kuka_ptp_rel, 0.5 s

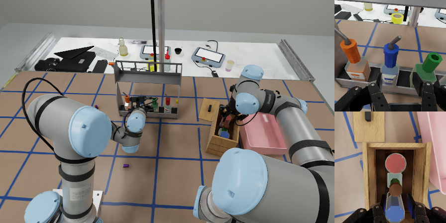R joints 73 -99 116 -109 -89 -2, 438 -370 212, 0 2 -100, -26 -97 -2, 42. L joints -112 -118 -125 25 112 -20, 577 101 138, 82 6 -57, 10 -99 4, 57. Camera -110 -63 949, 63 1 -78, 4 -100 1

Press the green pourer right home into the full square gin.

R: GRIP(41.5)
L: PTP_REL {A1 16.46, A2 13.18, A3 -4.34, A4 -26.43, A5 -7.33, A6 -14.47}
L: GRIP(58.0)
